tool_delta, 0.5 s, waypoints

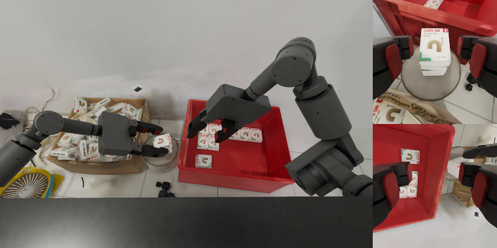R 71 648 385, -39 92 8, -92 -39 -3, 106. L -129 760 420, 71 67 21, 25 4 -97, 106. Base. Camera 968, -1 82 57, 100 1 0

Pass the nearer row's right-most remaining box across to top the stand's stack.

R500500501500500500500 L531496459500498500500
